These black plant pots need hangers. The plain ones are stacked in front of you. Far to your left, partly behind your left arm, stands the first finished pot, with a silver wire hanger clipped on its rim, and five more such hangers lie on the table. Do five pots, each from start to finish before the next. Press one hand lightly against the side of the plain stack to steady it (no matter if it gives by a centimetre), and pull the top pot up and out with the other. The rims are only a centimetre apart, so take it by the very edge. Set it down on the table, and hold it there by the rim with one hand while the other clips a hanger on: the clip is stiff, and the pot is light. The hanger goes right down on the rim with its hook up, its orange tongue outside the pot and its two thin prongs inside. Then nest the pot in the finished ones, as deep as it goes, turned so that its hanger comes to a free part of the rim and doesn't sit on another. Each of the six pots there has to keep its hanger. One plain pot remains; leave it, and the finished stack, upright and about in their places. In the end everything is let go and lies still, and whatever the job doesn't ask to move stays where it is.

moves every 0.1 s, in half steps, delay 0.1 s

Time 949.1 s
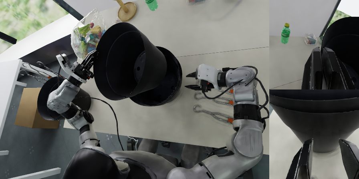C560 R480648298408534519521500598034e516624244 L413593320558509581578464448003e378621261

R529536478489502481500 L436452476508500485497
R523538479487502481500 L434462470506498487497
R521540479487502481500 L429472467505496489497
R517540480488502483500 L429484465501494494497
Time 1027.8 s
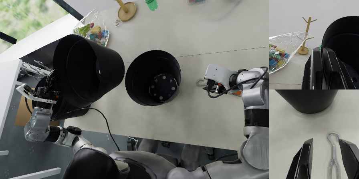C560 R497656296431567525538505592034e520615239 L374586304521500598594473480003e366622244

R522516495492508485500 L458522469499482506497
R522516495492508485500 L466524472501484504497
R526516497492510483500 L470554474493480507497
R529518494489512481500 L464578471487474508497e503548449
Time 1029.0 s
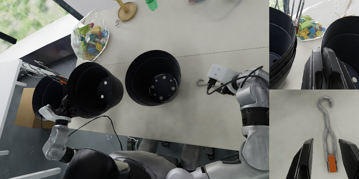C560 R509664294459588522553504584034e519612240 L358617288486523596596480519003e368638221

R531526494489510481500 L494558467479492495497
R529526494489510479500 L491568463475492495497e511494432
R524518495492508485500 L497546474482496498497e506486441
R524520497494508487500 L498536486490496499497
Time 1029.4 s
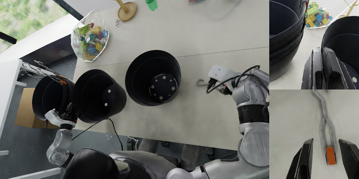C560 R513668293469593518557503582034e519612241 L357626283482534592594479526003e370640213

R518522498495506491500 L499534492494498499497
R518524498497506490500 L497542490492498499497
R520522495495506491500 L499540490490500501497e513504476
R517522494495506493500 L499536490490500501497e511500474
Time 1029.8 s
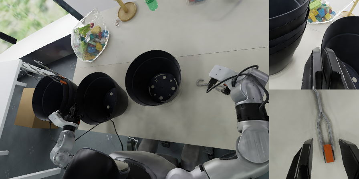C560 R514670294474595518559501581034e518613243 L357631282482536592594478527003e372641210

R515520494495506493500 L499528492494498501497
R515516494497506494500 L499522492496498501497
R515516494495504495500 L499524492494498501497
R513518494495504495500 L499524492492500501497
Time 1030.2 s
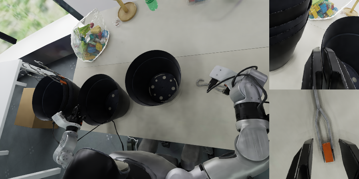C560 R516672294477596517561500579034e518614243 L357635281481537591593478528003e374642208

R513516494495504495500 L499524492492500499497
R511512492497504496500 L501518492494500501497
R511510492 L501514494
R509508493 L501510494
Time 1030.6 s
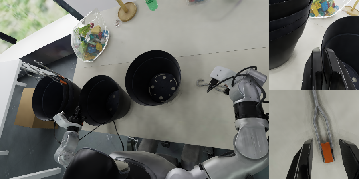C560 R517674294479596516561500579034e517614244 L356637281481538591593478529003e375643207

R509504495 L501510496
R507504495 L501510494
R507504495 L501510494
R507504495 L501508496
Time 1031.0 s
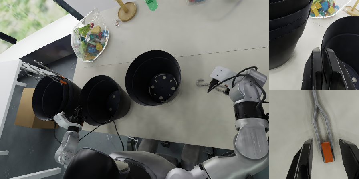C560 R517674293479596516562500579034e517615244 L357637280481538591593479529003e375643207

R506502497 L501508496
R504502497 L499508496
L499508496
L500508498
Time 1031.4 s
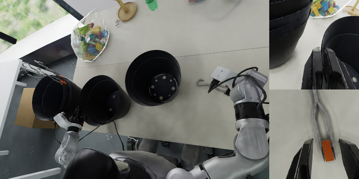C560 R517675293480597515562501578034e517615243 L356637280480538590593479529003e375643207

L502506498
L502506498
L502504498
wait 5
R498508500
R496516501
R494524501
R492524503500498500500
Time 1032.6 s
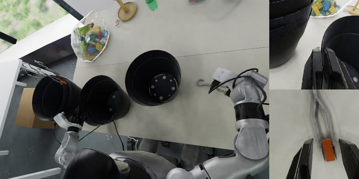C560 R518677292481597515563500578034e517616243 L356637280480538590593480530003e375643206

R495520505
R497516504
R498510502
R498504500
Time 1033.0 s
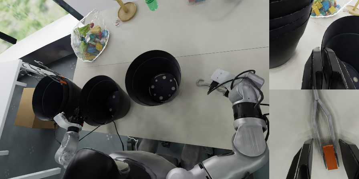C560 R517680292481597515562500578034e517617244 L356637280480538590593479530003e375643206

R498502500500498500467
R496502501500498500467
R498502500500498500475
R496502501500498500475
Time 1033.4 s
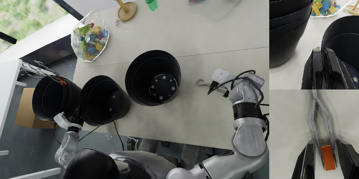C560 R517680293481597515562500578026e517618244 L356637280480538590593479530003e375643206

R498502500500498500475
R495484495501496504490
R493466491503494508490
R481454476507486519490
